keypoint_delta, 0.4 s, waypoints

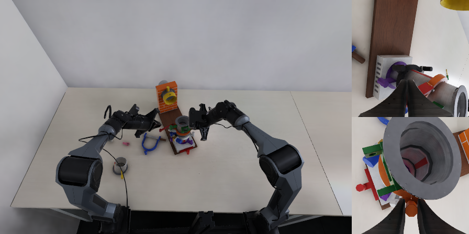R 83 771 481, -44 87 22, 1 -24 97, 13. L -85 762 487, 60 71 38, 60 -71 38, 0. Camera 929, 0 82 57, 100 0 0

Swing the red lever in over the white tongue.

R500500500500497513500503488 L503502498501499498501499498
